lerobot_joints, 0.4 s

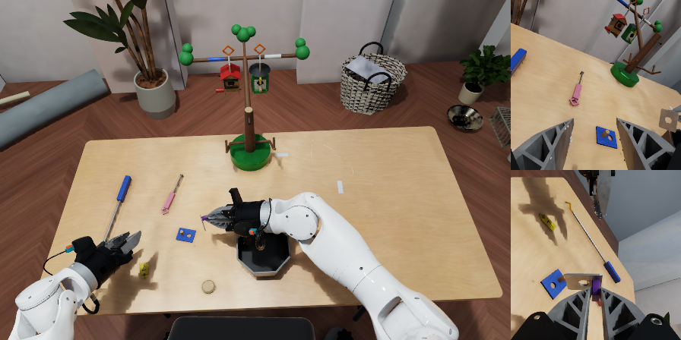R joints -57 -70 41 -76 -21 -30 38, 449 114 122, 14 92 -37, 58 23 78, 6. L joints 118 -60 -111 -106 -54 31 -25, 406 296 109, 82 -43 -37, -20 -83 52, 38. Camera 5 -15 974, 57 1 -82, 1 -100 -1
{"right_j1.pos": -56.6, "right_j2.pos": -69.6, "right_j3.pos": 40.6, "right_j4.pos": -75.7, "right_j5.pos": -21.3, "right_j6.pos": -29.6, "right_j7.pos": 37.9, "right_grip.pos": 8, "left_j1.pos": 118.5, "left_j2.pos": -59.6, "left_j3.pos": -111.4, "left_j4.pos": -105.6, "left_j5.pos": -54.2, "left_j6.pos": 30.8, "left_j7.pos": -24.7, "left_grip.pos": 47}

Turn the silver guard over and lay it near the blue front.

{"right_j1.pos": -55.1, "right_j2.pos": -68.6, "right_j3.pos": 38.3, "right_j4.pos": -77.0, "right_j5.pos": -33.8, "right_j6.pos": -29.8, "right_j7.pos": 33.1, "right_grip.pos": 0, "left_j1.pos": 112.9, "left_j2.pos": -54.2, "left_j3.pos": -108.5, "left_j4.pos": -101.7, "left_j5.pos": -48.3, "left_j6.pos": 32.9, "left_j7.pos": -19.4, "left_grip.pos": 44}
